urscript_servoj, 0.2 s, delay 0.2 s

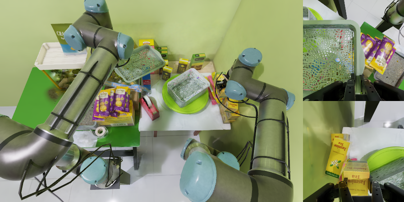R joints 61 -113 122 -111 -91 -31, 391 -377 261, 18 -11 -98, -3 99 -12, 45. L joints 63 -93 86 -82 -90 -60, 473 214 383, 0 -1 -100, -55 84 0, 13. Camera -83 43 1013, 48 -1 -88, -3 -100 -1
servoj([1.0579, -1.9673, 2.1274, -1.9425, -1.5889, -0.5448]) # right
rq_move(125) # right
servoj([1.1053, -1.6300, 1.4931, -1.4370, -1.5770, -1.0412]) # left
rq_move(216) # left

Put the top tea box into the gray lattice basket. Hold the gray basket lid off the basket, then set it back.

servoj([1.3193, -1.7534, 2.0546, -2.0857, -1.4716, -0.8184]) # right
rq_move(152) # right
servoj([1.1042, -1.6300, 1.4931, -1.4384, -1.5770, -1.0420]) # left
rq_move(255) # left
